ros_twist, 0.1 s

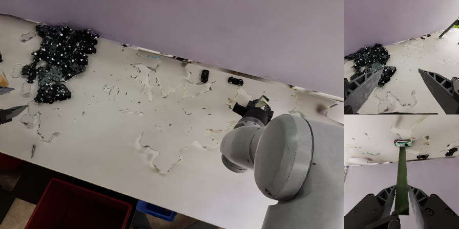R 593 -215 168, 88 -20 -44, 22 98 0, 24. L 360 515 197, 75 -37 -55, -45 -89 -1, 83. Camera 156 -51 848, 41 13 -90, 30 -95 0

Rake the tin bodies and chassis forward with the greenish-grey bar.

right_twist: {linear: {x: -0.154, y: 0.033, z: 0.014}, angular: {x: 0.08, y: 0.09, z: 0.01}}
right_gripper: {position: 0.000}
left_twist: {linear: {x: 0.000, y: 0.000, z: 0.000}, angular: {x: 0.00, y: 0.00, z: 0.00}}
left_gripper: {position: 0.083}
